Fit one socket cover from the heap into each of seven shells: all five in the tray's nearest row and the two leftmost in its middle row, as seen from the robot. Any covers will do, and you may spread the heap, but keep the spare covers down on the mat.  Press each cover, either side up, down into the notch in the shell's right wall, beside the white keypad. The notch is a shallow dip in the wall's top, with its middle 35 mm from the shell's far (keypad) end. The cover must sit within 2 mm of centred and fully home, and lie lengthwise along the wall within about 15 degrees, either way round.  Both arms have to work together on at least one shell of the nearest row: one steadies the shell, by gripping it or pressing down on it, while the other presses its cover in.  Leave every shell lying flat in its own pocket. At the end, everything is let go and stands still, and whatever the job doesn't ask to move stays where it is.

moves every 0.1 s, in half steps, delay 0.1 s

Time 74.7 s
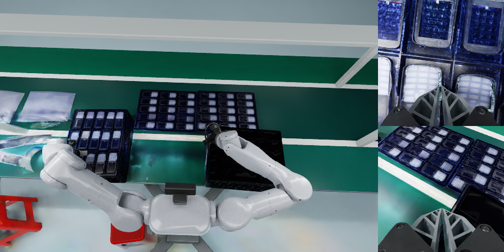C563 R529767375473580554589500546000e610722293 L349796349497598520599501514003e394680300

L504506500
L504504500
L504504500
L504504500
L504504498
L502504498
L502502498
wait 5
L502504498
L502504498
L502504498
L502504498
L502504498
L502504498
L502504498
L502504498
L502504498
L502504498
L502504498
L502504498
L502504498
L502504498
L502504498
L502500500
L502496500
L500498500500502500514
L500498500500502500507
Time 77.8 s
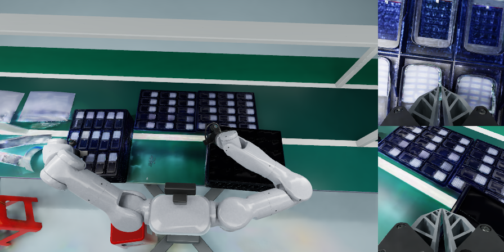C563 R529767375473580554589500546000e610722293 L349797349497598520599500513004e394680300

hold
hold
hold
hold
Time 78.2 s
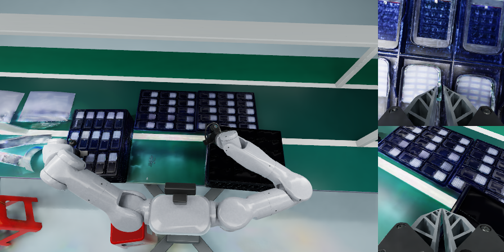C563 R529767375473580554589500546000e610722293 L349797349497598520599500513008e395680300

hold
L500478500
L500458500
L532438505
L564430505
L597444510
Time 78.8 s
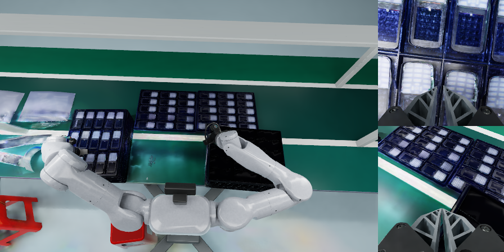C563 R529767375473580554589500546000e610722293 L354788349498598520599500513008e399674298

L614464510
L630476509
L630478509
L630480509
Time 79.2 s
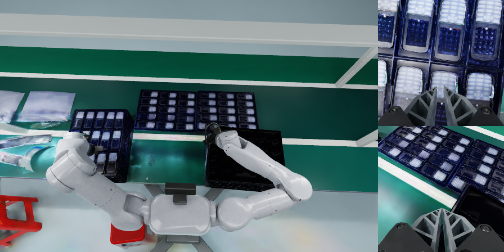C563 R529767375473580554589500546000e610722293 L377782351497598520599500514008e412663294

L630482509500504500500
L630488507
L628494507502506502500
L624516508502506502500
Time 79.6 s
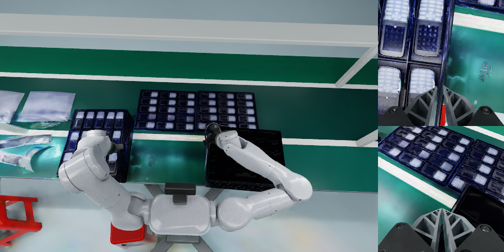C563 R529767375473580554589500546000e610722293 L404779352498598520599499513008e425657294

L622536510
L608564507
L596584506
L582602503e480552591
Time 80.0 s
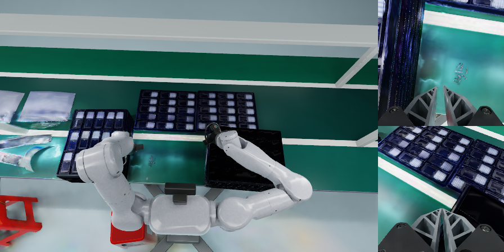C563 R529767375473580554589500546000e610722293 L427788356498597523599500513008e434659301

L572612502496506500500e464570597
L570616506
L562618505
L550606502e475598580
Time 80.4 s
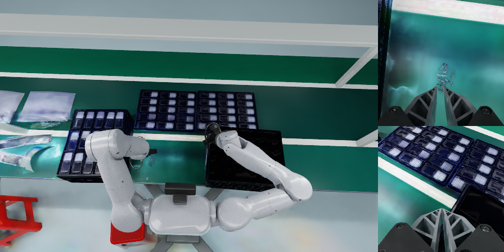C563 R529767375473580554589500546000e610722293 L441810358497597522599500510008e431672320

L542594500498502498500e479592562
L524568500
L508546497
L502520500e477526508
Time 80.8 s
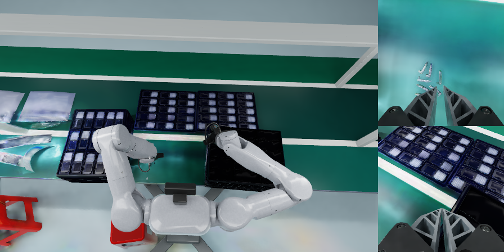C563 R529767375473580554589500546000e610722293 L447826358498598521600500509008e427687331

L502506500e478514500
L504500502
hold
hold
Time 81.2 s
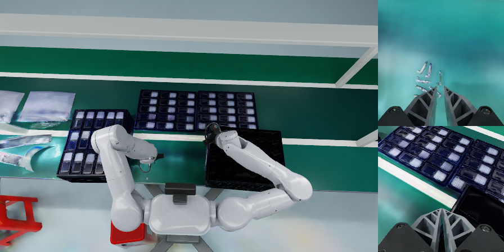C563 R529767375473580554589500546000e610722293 L447828358498598521600500509008e425691332

L501512508
L499520512
L499520512e471532506
L501516510e460534501
L503514508
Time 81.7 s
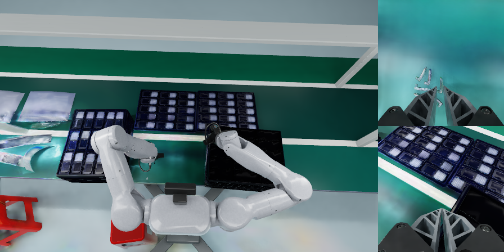C563 R529767375473580554589500546000e610722293 L447831360498598522600500509008e423694333

L502514504
L500512502e470526497
L502512500e462530495
L502510498
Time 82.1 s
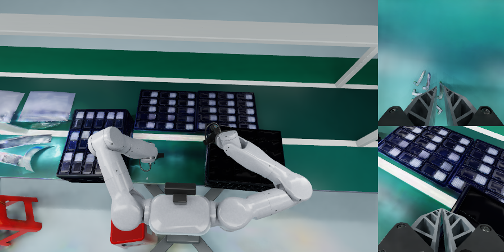C563 R529767375473580554589500546000e610722293 L447834361498598522600500509008e418699333

L502508500
L500504502
Le488510497
Le488508497
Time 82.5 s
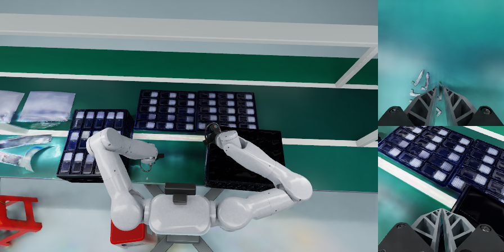C563 R529767375473580554589500546000e610722293 L447835361498598521600500509008e415701333

hold
hold
L500500500502500500493
L500500500502500500493
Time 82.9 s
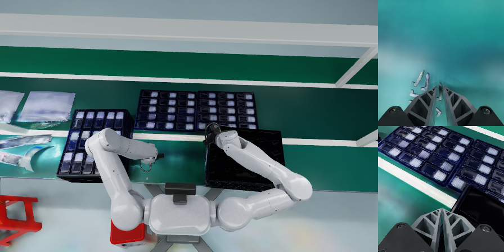C563 R529767375473580554589500546000e610722293 L447835361498598522600500509005e414702332

hold
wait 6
L500480500
L500460500
L490424501
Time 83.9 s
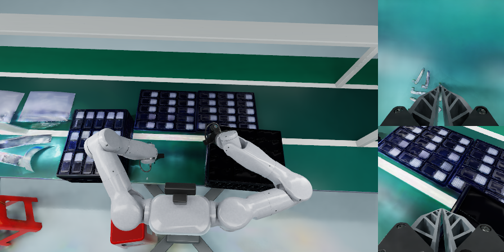C563 R529767375473580554589500546000e610722293 L447831360498598522600500509003e411698329

L478396498e445436435
L464380499502498500499e429434410
L458378498
L448378498
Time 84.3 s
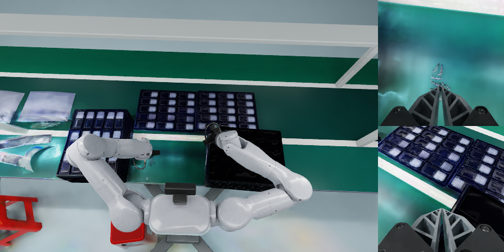C563 R529767375473580554589500546000e610722293 L441813358497598520600501509003e403688317

L442380495
L428390494504496498499
L416400495504496498499
L398422495
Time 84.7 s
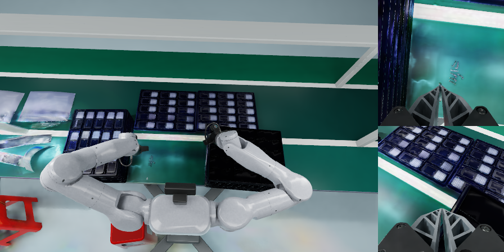C563 R529767375473580554589500546000e610722293 L425788355497598520600501509003e392679291

L386438498504496498499e469508397
L378460498504494498499
L374474497504494498499
L372490495
